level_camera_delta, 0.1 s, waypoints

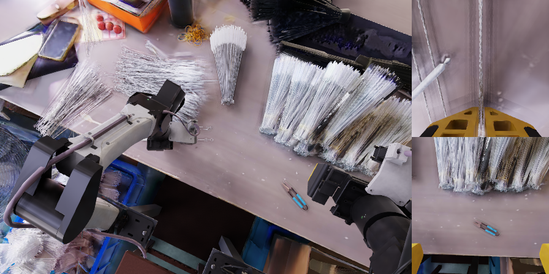R 257 455 22, 20 86 48, 92 0 -38, 94. L -115 768 173, -1 100 -1, 1 -1 -100, 3. Camera 784, 1 97 23, 100 -1 0

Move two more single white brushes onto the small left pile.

R500500500500500500500 L491438501498500502497
